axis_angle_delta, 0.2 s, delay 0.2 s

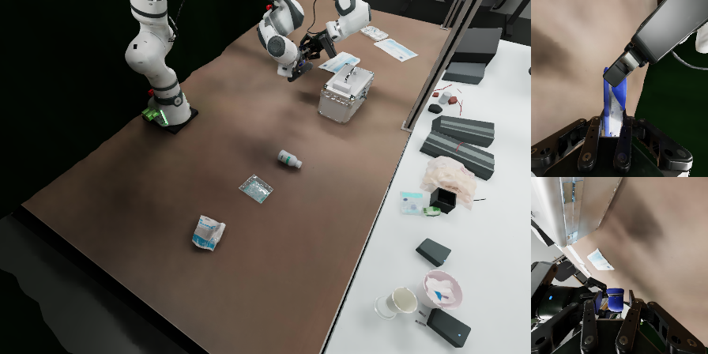R 404 -32 173, -5 80 -60, -64 -48 -59, 55. L 364 32 169, -73 -35 -58, -51 -29 81, 32. Camera 860 -1137 868, -29 50 -81, 86 51 1

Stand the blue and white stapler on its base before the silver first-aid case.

right position: 0.1 0.0 0.0; rotation: 0.48 -0.56 -0.67 0.1; gripper: 0.0
left position: 0.0 0.0 0.0; gripper: 0.0
